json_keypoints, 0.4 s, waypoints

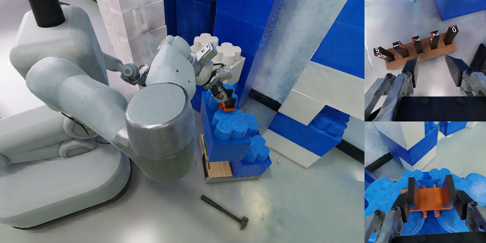R 512 -233 518, 68 -21 -70, -28 -96 2, 57. L 345 284 158, 56 11 -82, 18 -98 0, 43. Camera 160 -642 1022, 21 58 -79, 94 -35 0
{"right": {"points": [430.5, -207.2, 602.6, 522.8, -195.5, 517.5, 501.0, -269.7, 518.9]}, "left": {"points": [278.4, 271.8, 257.0, 351.3, 253.4, 158.3, 339.6, 315.5, 158.3]}}

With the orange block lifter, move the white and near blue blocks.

{"right": {"points": [443.0, -211.1, 613.9, 532.4, -217.5, 531.9, 522.3, -253.1, 532.1]}, "left": {"points": [277.3, 272.3, 256.3, 351.1, 253.6, 158.5, 339.9, 315.2, 158.3]}}
